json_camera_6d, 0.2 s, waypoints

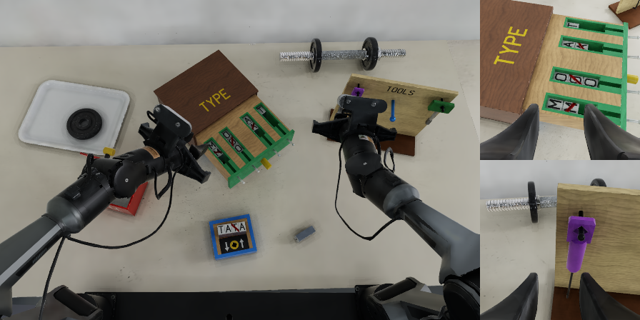R 239 -101 784, 12 -57 82, 99 11 -7, 32. L -91 -34 731, 47 -27 84, 77 59 -24, 36. Camera 865, 1 -38 -92
{"right": {"position": [0.239, -0.101, 0.784], "rotation": [0.048, -0.817, -0.574, 0.992, 0.105, -0.067], "gripper": 0.032}, "left": {"position": [-0.091, -0.034, 0.731], "rotation": [0.429, -0.762, -0.485, 0.772, 0.588, -0.241], "gripper": 0.036}}

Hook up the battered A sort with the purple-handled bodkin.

{"right": {"position": [0.249, -0.109, 0.787], "rotation": [0.096, -0.829, -0.551, 0.985, 0.158, -0.066], "gripper": 0.032}, "left": {"position": [-0.091, -0.035, 0.731], "rotation": [0.427, -0.761, -0.489, 0.772, 0.589, -0.241], "gripper": 0.035}}
